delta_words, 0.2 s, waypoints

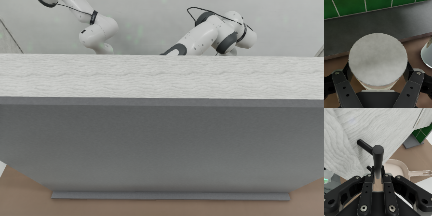R -661 523 685, 71 65 -26, -35 0 -94, 16. L -189 793 433, -21 61 -77, -96 0 27, 76. Camera 879, 1 80 60, 100 -1 0

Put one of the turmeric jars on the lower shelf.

R right 3 up 2 near 4 tipright 1 close 15 L up 14 close 41
